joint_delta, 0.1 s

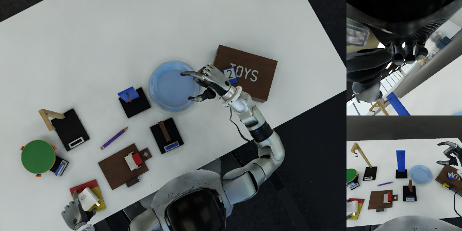R joints -5 -50 0 -15 10 -8 12, 310 -127 247, 21 94 -26, -88 6 -48, 66, tips -12 -52 139, -14 -134 135, 5 -76 88, 19 -80 86, 30 -85 75. L joints 51 33 33 -7 37 -21 -17, 107 337 23, 9 -24 -97, 94 35 0, 74, tips -11 53 138, -11 145 131, 7 79 84, 22 81 85, 36 82 77. Camera 183 -22 1339, 6 -3 -100, -40 -92 0

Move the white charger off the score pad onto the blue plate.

R500500500500500500500504t500499500i500501500m500500500l500500500 L498502498500500497500495t500499500i500501500
